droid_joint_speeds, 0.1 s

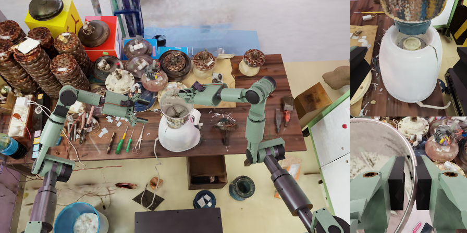R joints 158 -93 -77 -86 33 109 -15, 589 -44 390, 42 63 -65, 78 -62 -10, 8. L joints 31 73 -71 -71 -93 82 52, 550 112 300, -8 -88 -48, -100 9 0, 73. Camera 63 15 1348, 40 -2 -91, -5 -100 0

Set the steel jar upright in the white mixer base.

[-0.09, -0.05, -0.04, -0.08, -0.05, -0.07, 0.11, 1.00, 0.11, 0.07, -0.14, 0.10, -0.11, -0.03, 0.28, 0.01]
